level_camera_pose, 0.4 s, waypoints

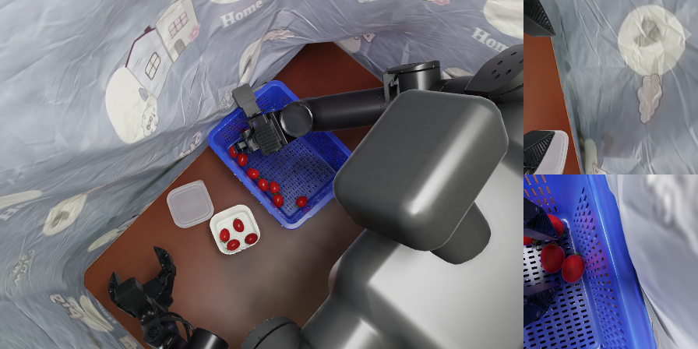R -33 1234 372, -19 97 18, 88 9 47, 53. L -298 1099 47, -44 58 69, 84 -1 54, 103. Camera 1273, 0 98 22, 100 0 0
R492809343481597518588509547053 L425775262456558569584499554103

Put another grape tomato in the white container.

R491811343481597518588509547049
